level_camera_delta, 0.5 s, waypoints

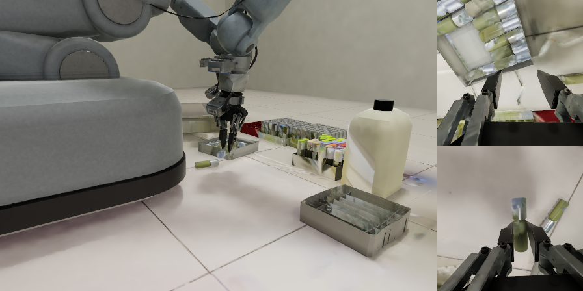R 22 230 780, -8 99 8, -83 -11 55, 19. L 38 226 1082, 7 100 -3, -43 6 90, 49. Camera 310, 0 28 96, 100 0 0

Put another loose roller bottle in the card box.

R508500545506543508487 L499501516496408505501
